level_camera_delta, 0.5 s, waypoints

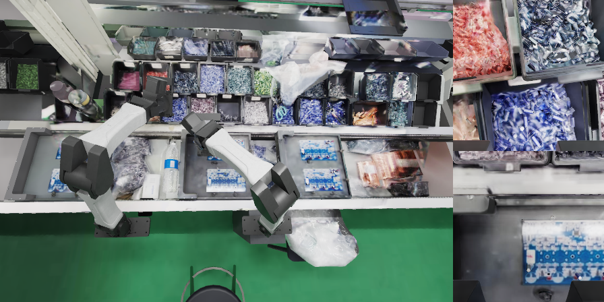R -25 776 235, 1 96 28, 100 -1 1, 24. L -199 787 427, 10 80 59, 99 -4 -12, 13. Camera 956, 6 95 31, 100 -6 0

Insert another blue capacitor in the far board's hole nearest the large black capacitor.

R501502499499500499499 L504510516503487503501
